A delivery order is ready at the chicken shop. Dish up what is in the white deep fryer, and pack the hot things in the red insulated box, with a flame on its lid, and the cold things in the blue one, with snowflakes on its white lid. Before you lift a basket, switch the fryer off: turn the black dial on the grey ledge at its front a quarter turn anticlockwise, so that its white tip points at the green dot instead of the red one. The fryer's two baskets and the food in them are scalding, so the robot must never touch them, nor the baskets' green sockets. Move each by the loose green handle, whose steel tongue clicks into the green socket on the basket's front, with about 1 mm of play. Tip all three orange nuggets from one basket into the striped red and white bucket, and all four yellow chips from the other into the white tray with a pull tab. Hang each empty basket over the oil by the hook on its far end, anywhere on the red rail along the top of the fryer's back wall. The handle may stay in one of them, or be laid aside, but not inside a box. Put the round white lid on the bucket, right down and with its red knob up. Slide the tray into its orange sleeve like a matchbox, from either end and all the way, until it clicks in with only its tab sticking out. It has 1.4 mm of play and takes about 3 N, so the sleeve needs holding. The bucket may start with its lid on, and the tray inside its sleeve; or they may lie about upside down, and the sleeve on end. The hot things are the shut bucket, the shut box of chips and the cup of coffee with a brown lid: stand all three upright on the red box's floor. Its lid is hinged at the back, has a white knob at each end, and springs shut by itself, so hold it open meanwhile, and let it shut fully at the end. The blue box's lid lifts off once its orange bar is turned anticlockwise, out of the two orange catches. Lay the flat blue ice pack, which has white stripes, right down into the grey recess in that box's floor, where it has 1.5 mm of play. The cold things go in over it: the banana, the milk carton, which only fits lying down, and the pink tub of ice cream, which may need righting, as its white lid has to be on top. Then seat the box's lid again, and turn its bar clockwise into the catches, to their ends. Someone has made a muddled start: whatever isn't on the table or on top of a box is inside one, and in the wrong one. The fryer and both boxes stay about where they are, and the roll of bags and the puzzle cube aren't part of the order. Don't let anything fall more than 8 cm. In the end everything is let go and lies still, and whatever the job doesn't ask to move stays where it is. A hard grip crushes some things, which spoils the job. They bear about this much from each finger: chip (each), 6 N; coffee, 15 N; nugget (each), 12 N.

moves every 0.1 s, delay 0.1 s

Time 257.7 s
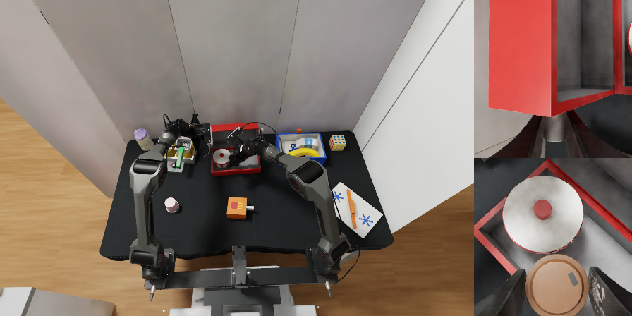C556 R489740412462586534565499576045 L457733441535580549507550414016

R503520500
R502519498
R502515497
R502513497
R502512498
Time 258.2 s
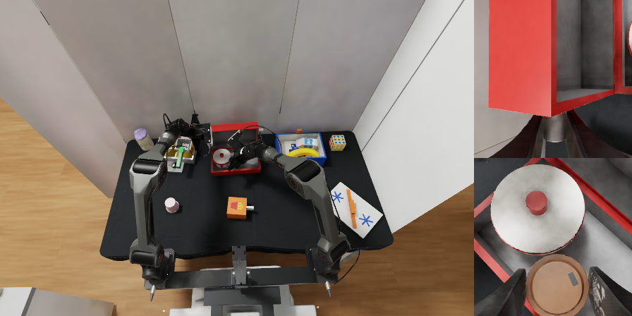C556 R489746413462586534565499576045 L457733441535580549507550414016

R502512498
R502513497
R503510497
R503507497
R503505497
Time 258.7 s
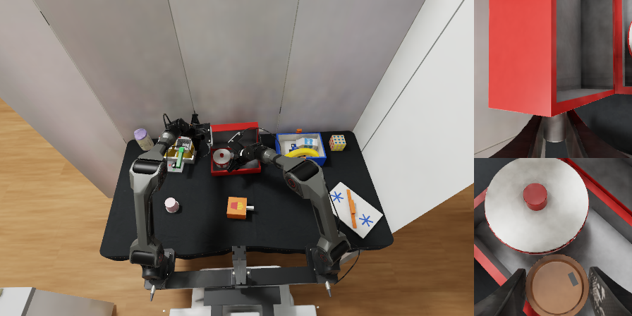C556 R489749413462586534565499576045 L457733441535580549507550414016

R503504497
R503504497
R502503498
R501502499
hold
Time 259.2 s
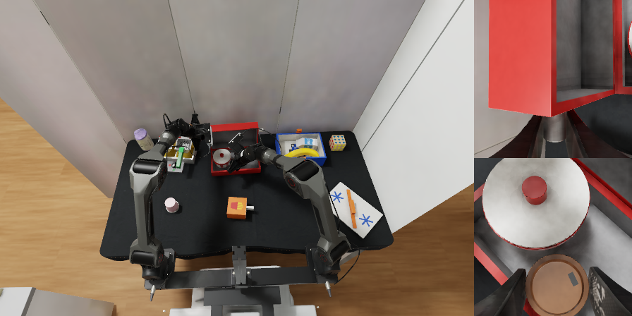C556 R490750412462586534565499576045 L457733441535580549507550414016

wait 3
R500500500500500499514
R500500500500500499514
R500500500500500499508
hold
hold
